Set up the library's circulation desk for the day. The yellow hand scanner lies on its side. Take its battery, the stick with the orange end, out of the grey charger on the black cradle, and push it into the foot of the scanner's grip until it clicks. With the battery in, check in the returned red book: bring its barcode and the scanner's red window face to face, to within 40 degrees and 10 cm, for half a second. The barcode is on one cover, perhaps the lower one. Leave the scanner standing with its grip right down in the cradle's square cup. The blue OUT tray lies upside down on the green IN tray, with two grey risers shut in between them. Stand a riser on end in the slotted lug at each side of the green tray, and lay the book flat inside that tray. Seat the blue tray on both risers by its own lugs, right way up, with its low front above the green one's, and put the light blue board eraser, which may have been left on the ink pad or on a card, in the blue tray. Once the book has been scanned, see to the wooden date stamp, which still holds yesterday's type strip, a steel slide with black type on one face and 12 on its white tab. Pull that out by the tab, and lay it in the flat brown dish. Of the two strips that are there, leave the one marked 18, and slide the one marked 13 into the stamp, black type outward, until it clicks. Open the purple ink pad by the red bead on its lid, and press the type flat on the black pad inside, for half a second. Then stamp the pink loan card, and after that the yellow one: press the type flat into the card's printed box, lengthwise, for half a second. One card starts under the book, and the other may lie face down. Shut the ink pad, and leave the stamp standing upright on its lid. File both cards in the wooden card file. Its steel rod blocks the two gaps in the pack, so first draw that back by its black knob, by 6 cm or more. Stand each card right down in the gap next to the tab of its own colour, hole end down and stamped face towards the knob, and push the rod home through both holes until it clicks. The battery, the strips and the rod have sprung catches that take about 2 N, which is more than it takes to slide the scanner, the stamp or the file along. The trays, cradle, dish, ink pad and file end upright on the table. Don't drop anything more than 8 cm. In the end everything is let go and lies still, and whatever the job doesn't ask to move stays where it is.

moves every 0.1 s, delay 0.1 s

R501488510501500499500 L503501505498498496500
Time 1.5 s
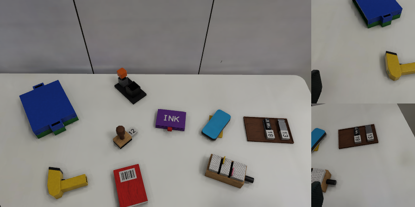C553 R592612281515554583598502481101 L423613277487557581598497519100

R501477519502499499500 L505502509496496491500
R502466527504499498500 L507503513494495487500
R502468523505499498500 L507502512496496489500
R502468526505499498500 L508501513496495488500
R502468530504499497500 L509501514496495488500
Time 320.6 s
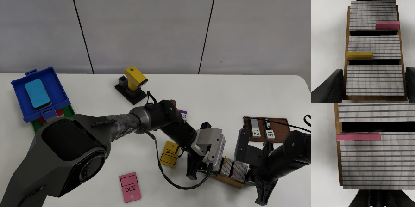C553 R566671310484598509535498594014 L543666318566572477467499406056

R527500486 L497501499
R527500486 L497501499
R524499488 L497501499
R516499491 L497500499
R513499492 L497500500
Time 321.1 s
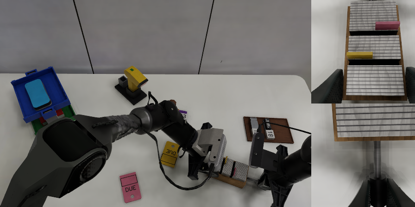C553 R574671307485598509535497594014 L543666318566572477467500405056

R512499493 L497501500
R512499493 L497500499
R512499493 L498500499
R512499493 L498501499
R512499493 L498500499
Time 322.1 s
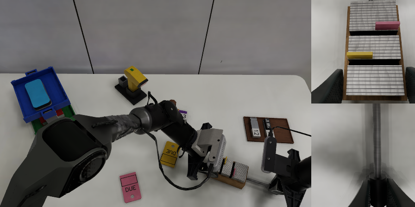C553 R580671305484598508534497594014 L543666317566571476466500406056

R502498498
R502498498
R502498498
R501498499
hold
hold
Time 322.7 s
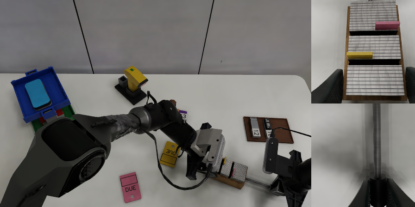C553 R581671304485598508535498594014 L542666317566572476466499406056

hold
hold
R500500501500500500517 L501500501500499500519
R500500501500500500517 L501500501500499500519
R500500501500500500513 L501500501500499500516
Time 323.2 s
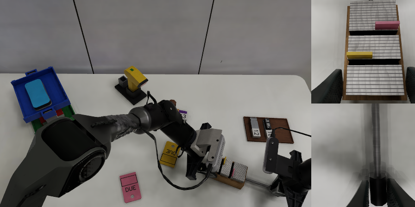C553 R581671304485598508536498593022 L542666317565572476466499406065

L502499502
L502499502
L502498502
L502499502
R502478504501501499500 L487485509
R504456508503502499500 L473471516501498499500
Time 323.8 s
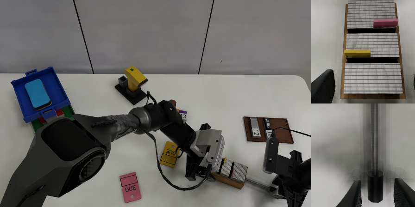C553 R581670304485598508536498593029 L542667317565572476466499406074

R499454518504507498500 L466467521500496499500
R494463525504512498500 L466470524500494500500
R490472532504515497500 L469476521499494500500
R485477532504517498500 L469479519499494501500
R482479531504517499500 L468479517499494500500
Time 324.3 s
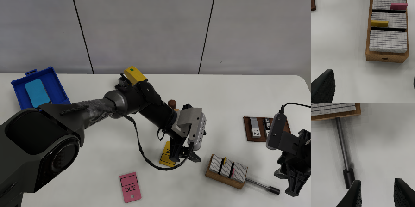C553 R580655314490598516548491587029 L530655327568571482475500403074

R481483527503517500500 L469480516499494500500
R479487524502517500537 L467480515500493500500
R477491521501518500537 L466480515500493501500
R477493519500517500523 L467481514500493501500
R475495517500517501505 L466481513499493501500
